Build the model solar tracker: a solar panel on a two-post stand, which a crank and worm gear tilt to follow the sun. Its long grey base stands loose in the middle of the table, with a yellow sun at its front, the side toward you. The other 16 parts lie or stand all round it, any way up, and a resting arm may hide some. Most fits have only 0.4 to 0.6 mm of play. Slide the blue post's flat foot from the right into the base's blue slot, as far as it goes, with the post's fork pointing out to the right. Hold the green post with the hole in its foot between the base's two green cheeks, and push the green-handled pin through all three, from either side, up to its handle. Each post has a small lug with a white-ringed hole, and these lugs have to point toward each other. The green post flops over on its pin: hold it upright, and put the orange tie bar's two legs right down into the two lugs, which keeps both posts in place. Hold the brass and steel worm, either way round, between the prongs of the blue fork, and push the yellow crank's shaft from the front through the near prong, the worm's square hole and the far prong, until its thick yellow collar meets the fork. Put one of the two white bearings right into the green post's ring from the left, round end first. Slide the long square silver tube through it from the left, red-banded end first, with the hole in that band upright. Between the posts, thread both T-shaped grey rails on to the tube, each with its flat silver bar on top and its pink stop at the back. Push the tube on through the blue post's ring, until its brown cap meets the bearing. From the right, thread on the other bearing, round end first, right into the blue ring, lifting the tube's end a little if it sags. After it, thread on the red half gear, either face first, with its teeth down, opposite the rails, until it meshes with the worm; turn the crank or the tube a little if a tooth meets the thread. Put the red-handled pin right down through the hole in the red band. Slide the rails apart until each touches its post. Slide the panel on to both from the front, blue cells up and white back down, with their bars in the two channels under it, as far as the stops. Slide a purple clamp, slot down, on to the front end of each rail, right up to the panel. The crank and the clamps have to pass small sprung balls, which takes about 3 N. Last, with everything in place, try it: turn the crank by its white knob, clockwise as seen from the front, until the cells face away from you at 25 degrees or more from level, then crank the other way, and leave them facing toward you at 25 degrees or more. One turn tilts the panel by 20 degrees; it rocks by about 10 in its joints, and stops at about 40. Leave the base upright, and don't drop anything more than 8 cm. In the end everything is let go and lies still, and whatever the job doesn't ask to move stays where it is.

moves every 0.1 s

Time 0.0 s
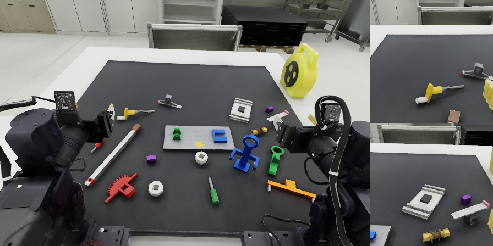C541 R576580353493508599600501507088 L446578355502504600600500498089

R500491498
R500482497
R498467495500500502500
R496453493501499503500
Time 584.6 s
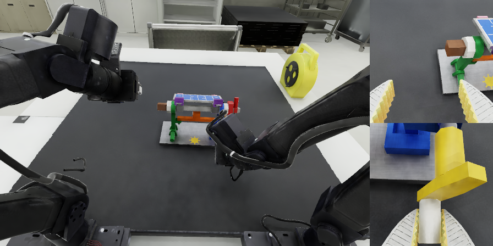C541 R539621358502569572600498499014 L469570361514563576599491489050

R484489509505499505500
R489493508504499503500
R491495507503500503500
R491494506503499503500
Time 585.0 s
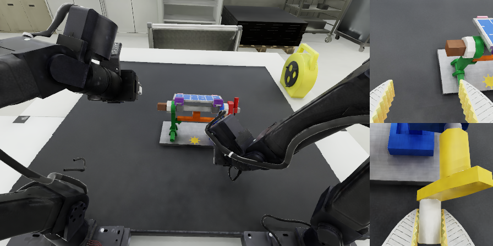C541 R539622359502569572600499499014 L469570361514563576599491489050

R492495506503499503500
R493497506503499503500
R494500505502498502500
R494501504501498502500
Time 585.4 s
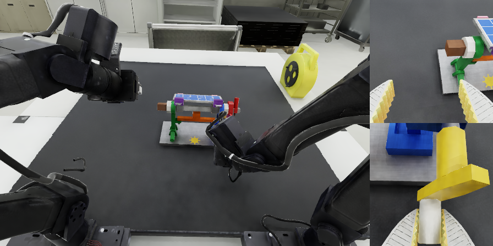C541 R539622359502568573600499499014 L469570361514563576599491489050

R494502504501498502500
R500500500500500500500
hold
hold
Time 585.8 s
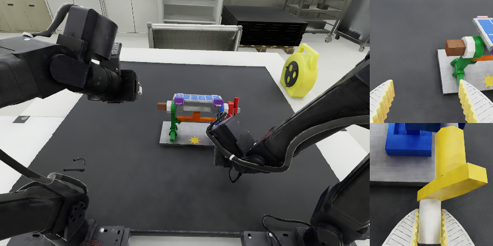C541 R539622359502567574600499499014 L469570361514563576599491489050

hold
R498498500502500501500
R497497500503501502500
R498497499505501502500
R499496500506502502500
R499496500505502501500
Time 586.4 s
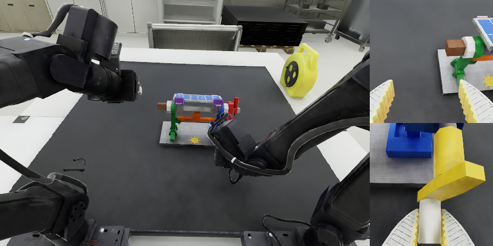C541 R539622359500565576600501498014 L469570361514563576599491489050

R499496499503502500500
R499496499503502500500
R498496500503502501500
R498496500
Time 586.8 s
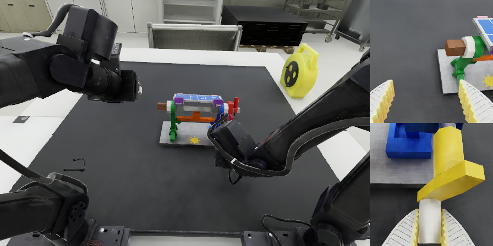C541 R539622359501565576600501498014 L469570361514563576599491489050

R499497500
R499497500
R500498500
R500498501
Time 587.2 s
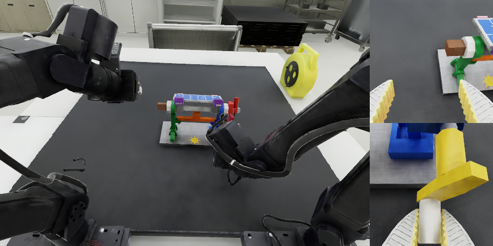C541 R539622359501564577600502497014 L469570361514563576599491489050

R501498501
R501498501
R501498501
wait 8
R503499502
R505500504
R507500505
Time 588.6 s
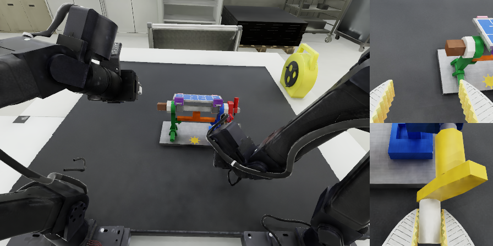C541 R539622359501563577600502497014 L469570361514563576599491489050

R508500506
R507500506
R507500507
R507499507
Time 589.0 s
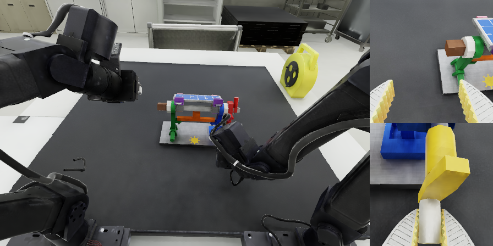C541 R541622359501563578600501498014 L469570361514563576599491489050

R506499507
R506498508
R506497508
R507497507
